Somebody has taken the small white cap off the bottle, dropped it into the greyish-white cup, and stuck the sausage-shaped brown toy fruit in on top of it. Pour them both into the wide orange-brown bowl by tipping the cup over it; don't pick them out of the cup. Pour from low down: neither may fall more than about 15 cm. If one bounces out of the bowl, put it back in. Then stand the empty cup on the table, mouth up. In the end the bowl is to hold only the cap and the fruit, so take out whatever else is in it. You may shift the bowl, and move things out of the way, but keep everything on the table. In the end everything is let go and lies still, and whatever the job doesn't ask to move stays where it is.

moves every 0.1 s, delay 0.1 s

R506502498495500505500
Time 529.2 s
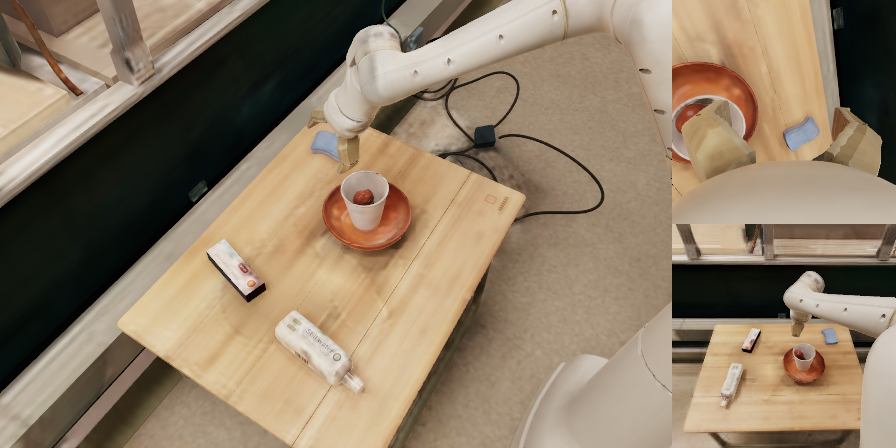C552 R490706460466590528559544432143e600604423

R512504495489499510500
R524505497485500515500
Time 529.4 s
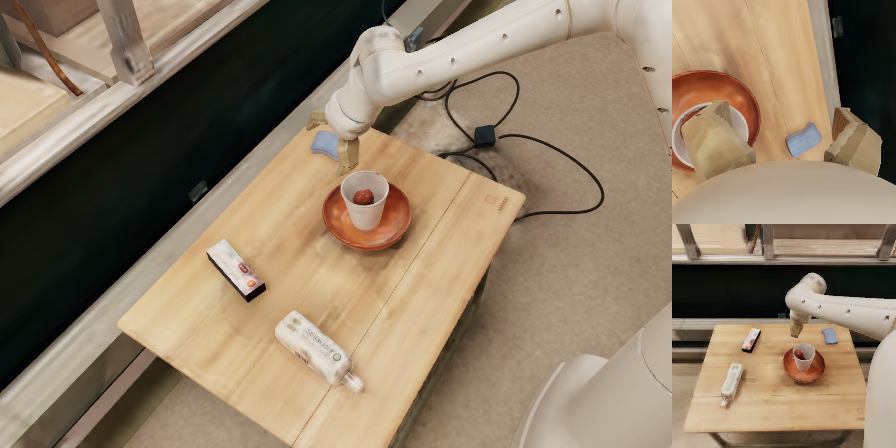C552 R491707458459589520557542430143e605604424

R528506497482501518500
R534509499481502518500
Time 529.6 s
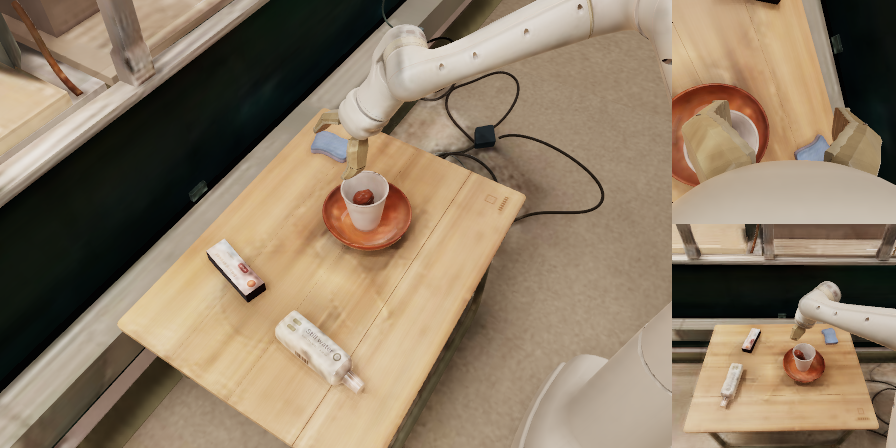C552 R495707456447584508552541425143e615605428

R534511499481503519500
R535511498481505519500
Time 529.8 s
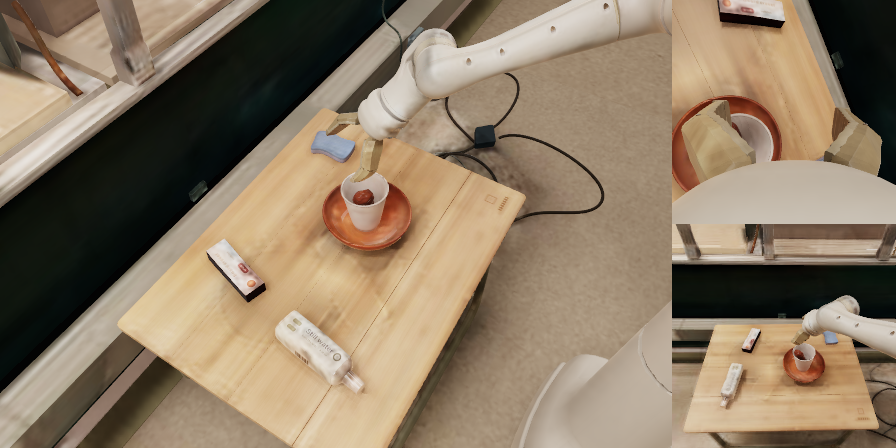C552 R500708454435576498546537419143e627609432

R536512497481506519500
R538513496483509519500
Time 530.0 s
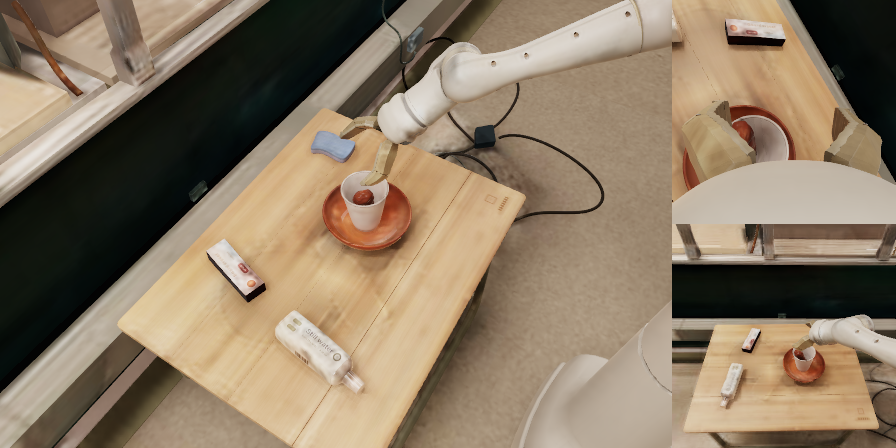C552 R506710452425565491538532414143e639615436

R539514495483513520500
R540514493486515519500
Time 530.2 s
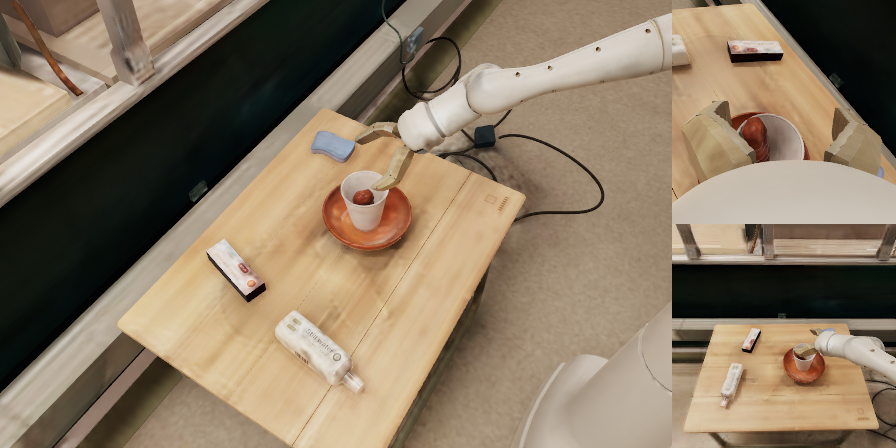C552 R512711451415552491526527407143e652623439

R541514493487517518500
R540514491490519517500
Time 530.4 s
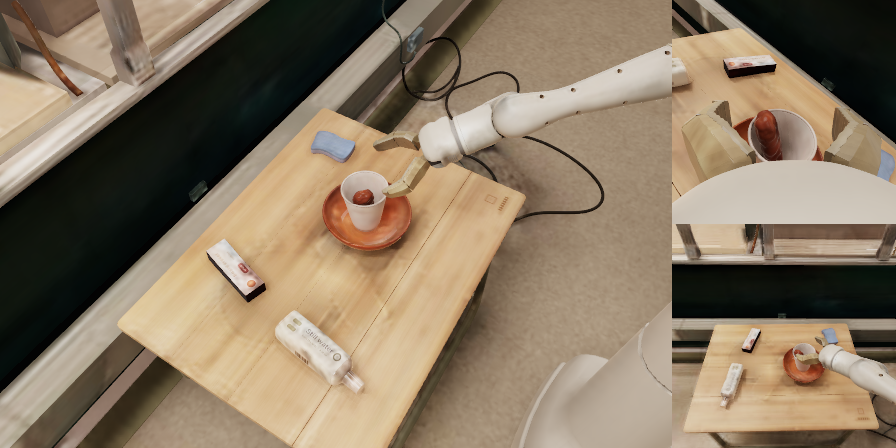C552 R520713449408539498511521403143e662629440

R539514491491520516500
R530521491493519515500
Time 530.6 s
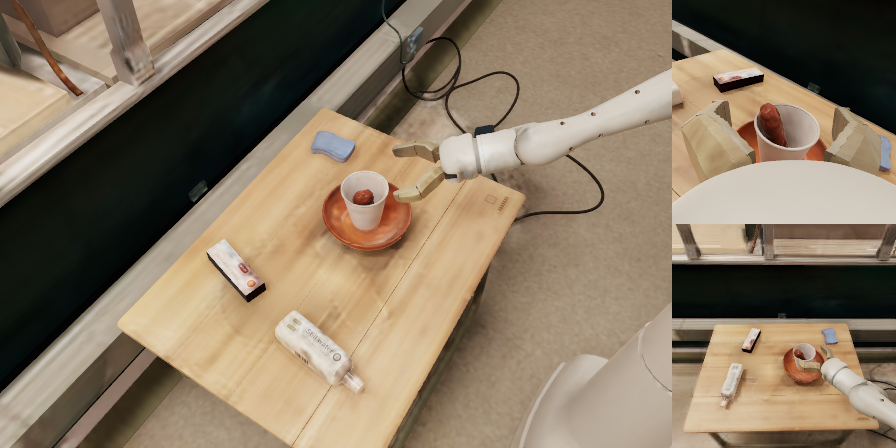C552 R527715448404527511493515401143e667633440

R521526494494519515500
R503532494494512512500
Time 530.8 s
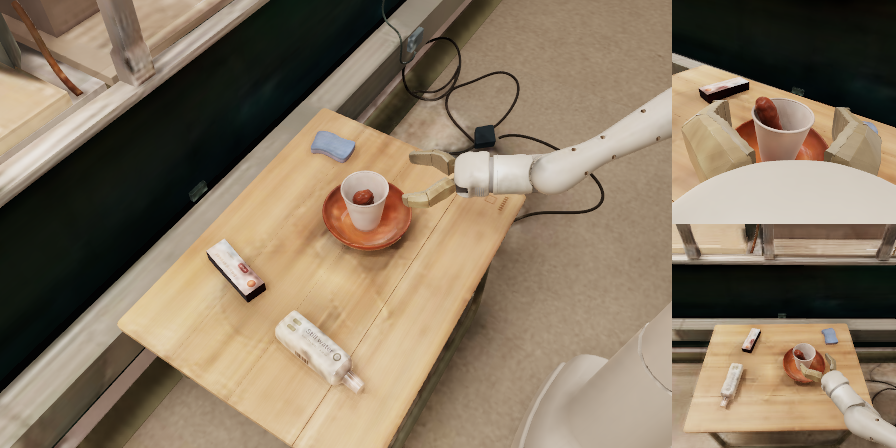C552 R532719448404516524477511403143e668640443

R488533498496507509500
R489521500498504505500
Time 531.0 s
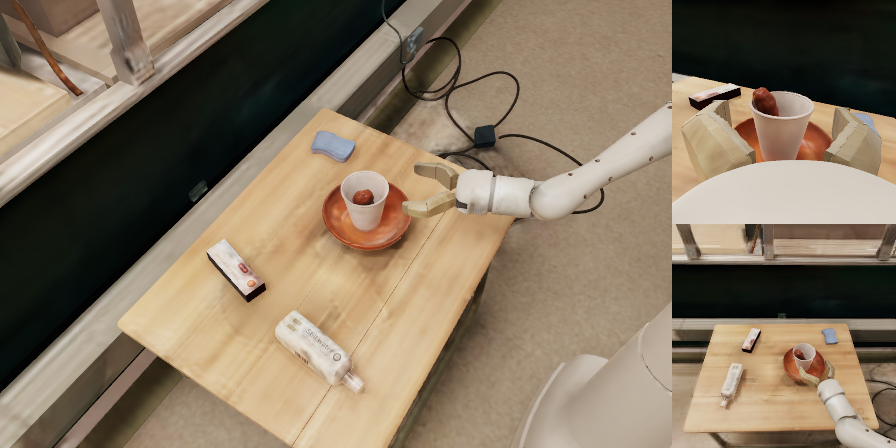C552 R530725449405509530471507405143e666651447

R495510495
R499500499
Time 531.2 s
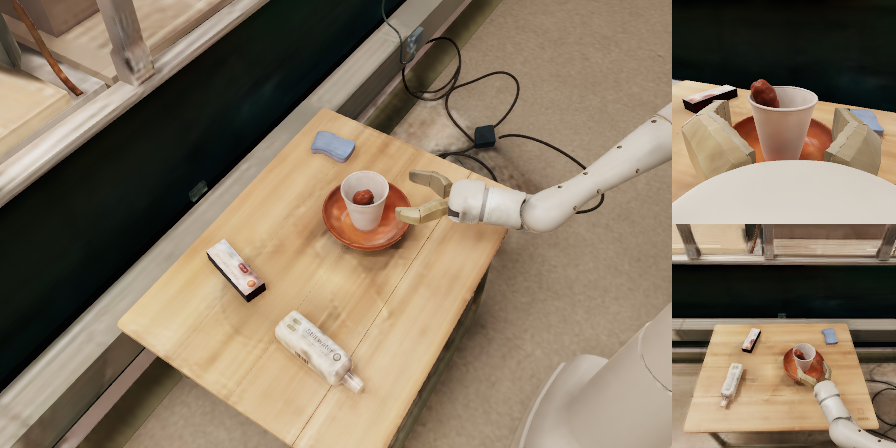C552 R529727448405509530470505405143e665655448

R499500499
hold
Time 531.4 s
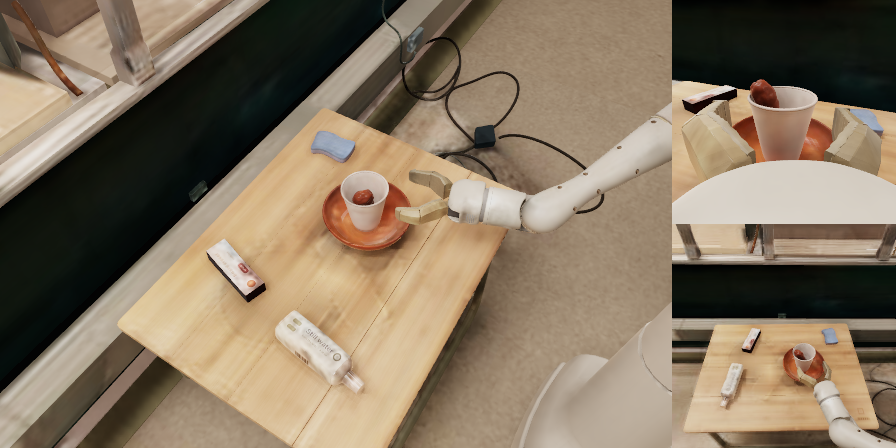C552 R529727448405509530470505405143e664656449

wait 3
R487508502
R475517506
R468524506499499499487
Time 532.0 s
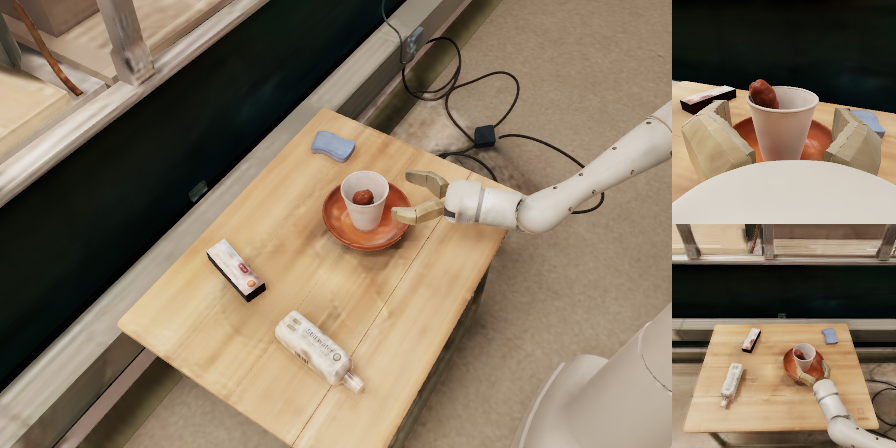C552 R524730450405508531470506405143e660659450

R467526506499499499487
R472520505500499500472
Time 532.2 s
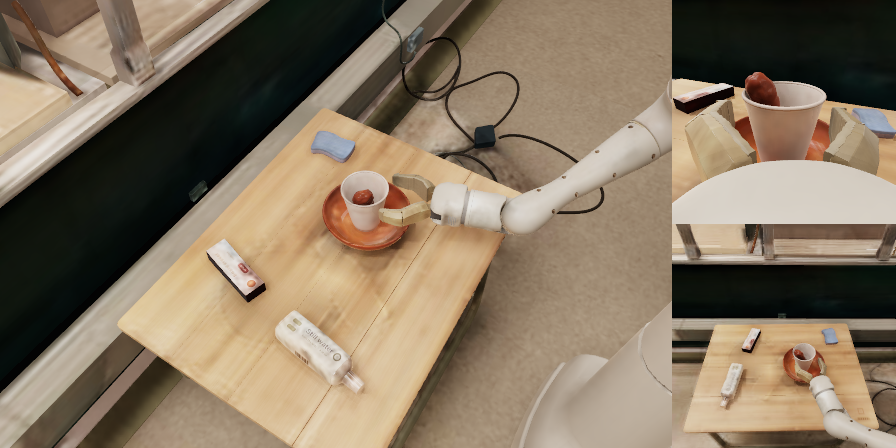C552 R517734452405509530470505405131e654663453

R479516503500500500478
R490509502499500499477
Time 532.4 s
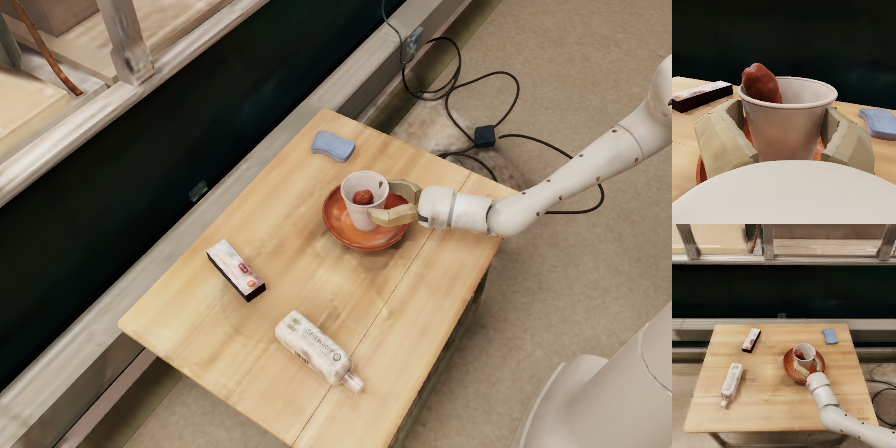C552 R513737452405508530470506405111e650666454

R497504500499500499487
R500501501500500500485
